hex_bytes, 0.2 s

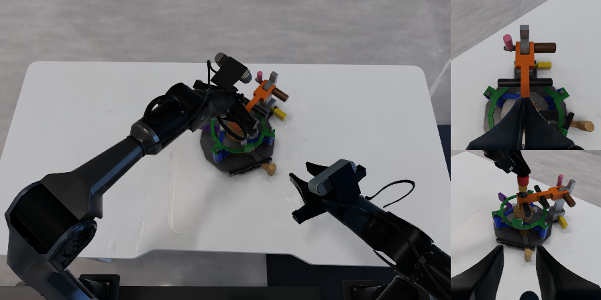R 139 623 220, -48 53 70, 82 0 57, 31. L 20 652 398, 41 76 50, 78 0 -63, 0. Camera 852, -1 92 40, 100 1 0

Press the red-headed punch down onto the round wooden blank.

800800800800800800B197E080682D800800800FFF
